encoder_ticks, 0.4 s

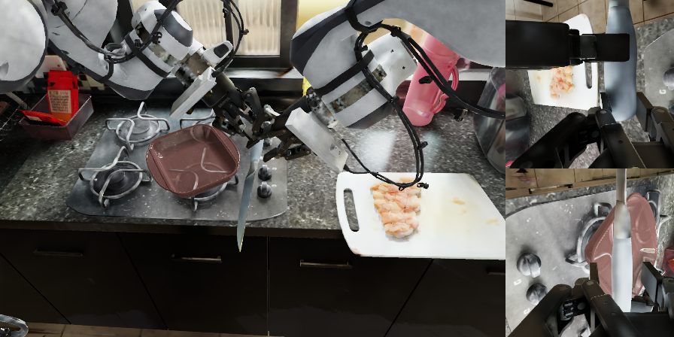R joints 14 11 23 -128 72 151 -22, 468 41 192, 7 70 -71, 7 71 70, 46. L joints -28 23 12 -108 -56 111 22, 522 49 191, -28 -67 -69, 6 70 -71, 29. Camera -103 0 713, 70 7 -71, 7 -100 -3
2213,2178,2306,596,2864,3767,1792,46,1732,2305,2181,815,1408,3311,2303,29

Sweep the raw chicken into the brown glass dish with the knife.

2216,2188,2309,602,2883,3776,1781,6,1732,2305,2181,815,1408,3311,2303,0
